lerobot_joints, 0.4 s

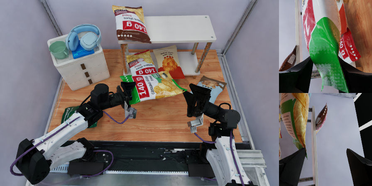R joints -3 34 15 47 -67 -74, 218 -175 329, 40 90 18, -24 -9 97, 83. L joints -36 56 37 5 26 88, 265 58 269, 44 -87 -20, -24 10 -97, 44. Camera -166 13 953, 51 2 -86, 2 -100 -2
{"right_j1.pos": -3.2, "right_j2.pos": 33.7, "right_j3.pos": 15.4, "right_j4.pos": 46.8, "right_j5.pos": -66.9, "right_j6.pos": -74.4, "right_grip.pos": 100, "left_j1.pos": -36.4, "left_j2.pos": 56.0, "left_j3.pos": 37.5, "left_j4.pos": 5.2, "left_j5.pos": 26.3, "left_j6.pos": 87.8, "left_grip.pos": 53}

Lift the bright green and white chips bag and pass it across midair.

{"right_j1.pos": -3.6, "right_j2.pos": 33.3, "right_j3.pos": 12.9, "right_j4.pos": 43.1, "right_j5.pos": -68.1, "right_j6.pos": -76.4, "right_grip.pos": 100, "left_j1.pos": -35.1, "left_j2.pos": 57.1, "left_j3.pos": 40.8, "left_j4.pos": 9.1, "left_j5.pos": 29.4, "left_j6.pos": 88.2, "left_grip.pos": 48}
